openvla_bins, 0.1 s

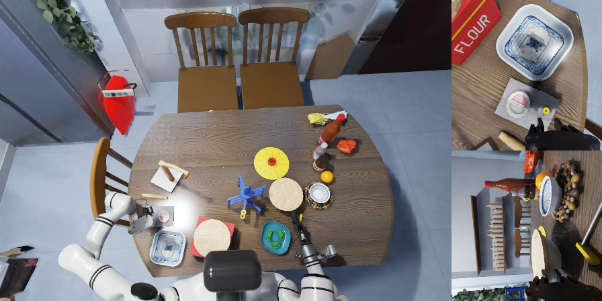R 310 302 1215, -25 -83 50, 5 51 86, 18. L -361 298 1223, 5 38 92, -90 43 -12, 27. Camera 1302, -2 -41 -91

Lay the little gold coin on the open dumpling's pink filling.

128 128 128 128 128 128 70 128 130 128 127 132 139 107
